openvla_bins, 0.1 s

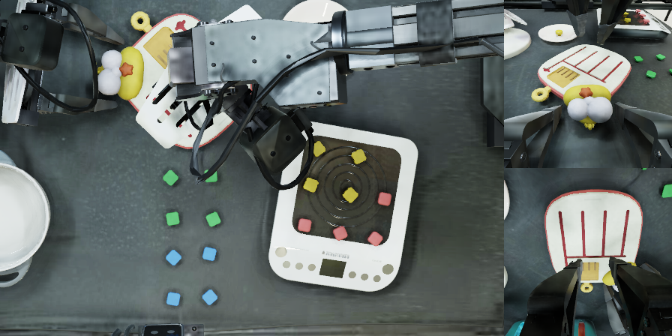R -62 -93 811, -15 -1 99, -70 71 -10, 26. L -158 -108 852, 81 14 56, -14 99 -5, 62. Camera 884, 11 0 -99

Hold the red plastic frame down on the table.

127 128 130 128 127 129 106 128 128 128 128 128 128 255
